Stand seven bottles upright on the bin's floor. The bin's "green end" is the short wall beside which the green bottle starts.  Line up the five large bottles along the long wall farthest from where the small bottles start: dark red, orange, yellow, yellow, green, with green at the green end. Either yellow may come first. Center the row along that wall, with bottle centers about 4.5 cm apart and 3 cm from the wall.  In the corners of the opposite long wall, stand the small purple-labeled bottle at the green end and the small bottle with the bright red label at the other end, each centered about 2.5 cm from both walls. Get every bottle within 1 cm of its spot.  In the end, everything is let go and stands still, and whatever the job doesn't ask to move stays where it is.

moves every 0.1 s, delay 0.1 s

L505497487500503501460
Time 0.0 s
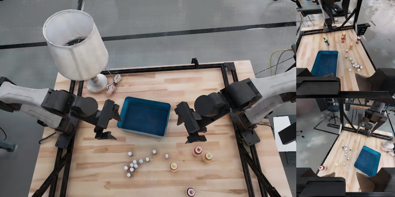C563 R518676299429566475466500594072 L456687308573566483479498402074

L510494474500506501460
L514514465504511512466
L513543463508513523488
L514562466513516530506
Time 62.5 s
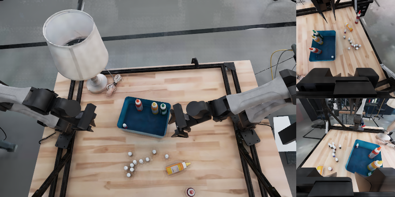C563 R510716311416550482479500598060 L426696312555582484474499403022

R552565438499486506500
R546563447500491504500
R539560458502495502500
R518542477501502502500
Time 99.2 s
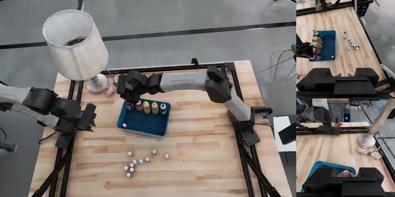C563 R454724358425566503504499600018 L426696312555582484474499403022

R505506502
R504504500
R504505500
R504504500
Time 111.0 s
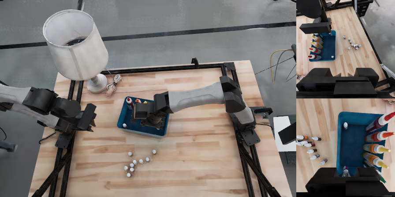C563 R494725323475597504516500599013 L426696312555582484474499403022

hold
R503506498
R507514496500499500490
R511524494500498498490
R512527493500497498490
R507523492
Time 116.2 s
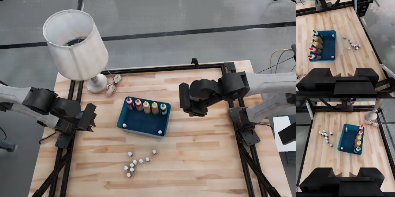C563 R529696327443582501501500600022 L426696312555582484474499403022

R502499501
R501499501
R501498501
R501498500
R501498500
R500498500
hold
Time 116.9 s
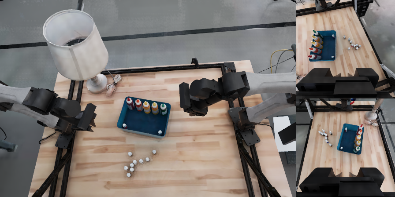C563 R530696328443582501501500600022 L426696312555582484474499403022

hold
hold
hold
hold
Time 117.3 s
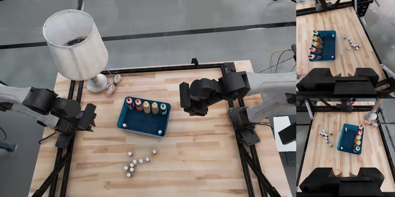C563 R530695328443582501501500600022 L426696312555582484474499403022

hold
hold
hold
hold
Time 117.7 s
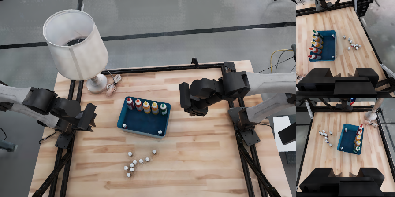C563 R530695328443582501501500600022 L426696312555582484474499403022

hold
hold
hold
hold
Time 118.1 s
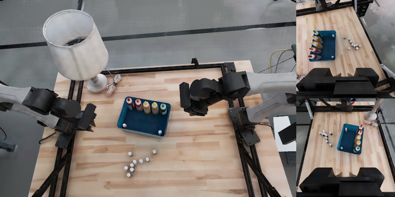C563 R530695328443582501501500600022 L426696312555582484474499403022

done
